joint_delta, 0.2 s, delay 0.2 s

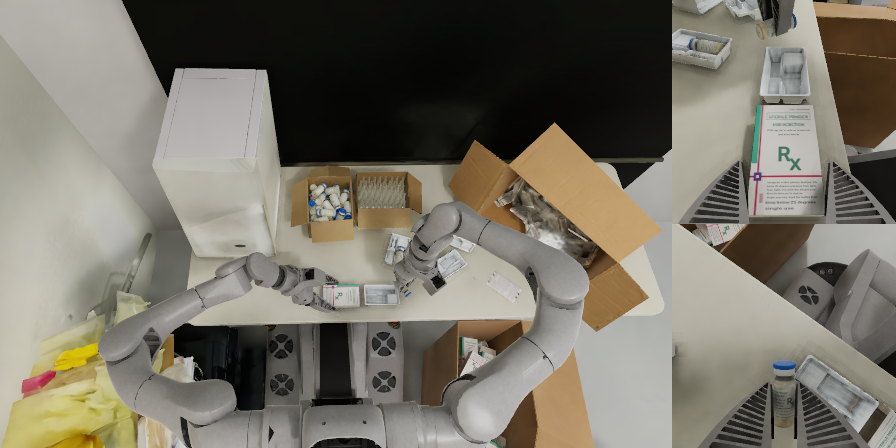R joints 18 -55 -117 -105 -49 68 31, 406 -208 64, -5 7 -100, -56 82 8, 22. L joints 38 63 70 -122 -33 34 -41, 391 0 24, 0 -64 -77, -100 0 0, 81. Camera -6 22 1335, 44 -2 -90, -2 -100 1

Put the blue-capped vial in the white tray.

R445574586473105592113497 L500500500500500500500496
